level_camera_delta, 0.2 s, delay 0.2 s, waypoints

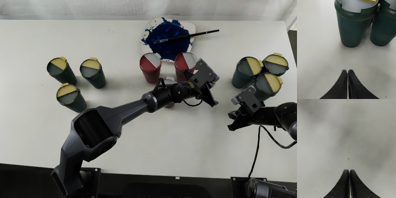R 249 779 251, -41 86 32, 80 17 57, 0. L 171 712 348, 70 60 40, 53 -5 -85, 0. Camera 843, -8 92 39, 100 8 0

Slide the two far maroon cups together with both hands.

R419499574506474493500 L378451509501516512500
